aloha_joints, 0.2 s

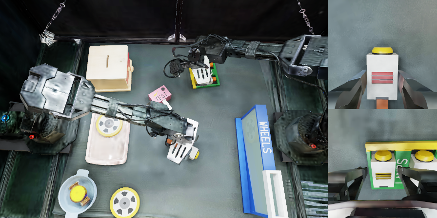R joints -30 29 -2 -6 71 -34, 229 -108 34, 2 -19 -98, 99 14 -1, 52. L joints -5 32 -5 -4 53 -159, -65 -49 28, -8 -17 -98, -91 42 0, 40. Camera -201 28 784, 36 2 -93, 4 -100 -1
[-0.084, 0.561, -0.094, -0.073, 0.916, -2.769, 0.62, -0.526, 0.508, -0.029, -0.104, 1.235, -0.602, 0.82]

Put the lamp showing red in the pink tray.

[-0.090, 0.439, -0.039, -0.070, 0.961, -2.780, 0.00, -0.511, 0.416, -0.059, -0.107, 1.325, -0.575, 0.82]
